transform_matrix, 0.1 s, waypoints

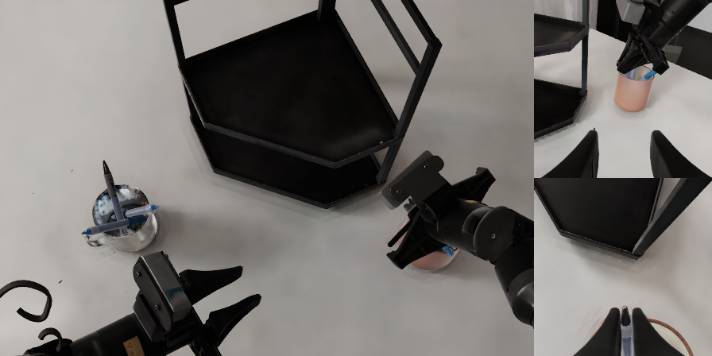R 337 -192 114, 44 29 -85, 74 -65 16, 10. L 182 20 192, 58 -78 -25, -77 -62 13, 37. Camera 3 -32 980, 38 5 -92, 12 -99 0
right matrix: 0.508 0.741 0.439 0.337 0.700 -0.652 0.290 -0.192 0.501 0.160 -0.851 0.114; gripper: 0.010
left matrix: 0.259 -0.774 0.577 0.182 -0.121 -0.619 -0.776 0.020 0.958 0.132 -0.254 0.192; gripper: 0.037

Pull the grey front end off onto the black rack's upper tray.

right matrix: 0.504 0.744 0.439 0.343 0.704 -0.648 0.291 -0.182 0.501 0.163 -0.850 0.140; gripper: 0.000
left matrix: 0.262 -0.771 0.581 0.182 -0.121 -0.623 -0.773 0.020 0.958 0.132 -0.256 0.192; gripper: 0.036
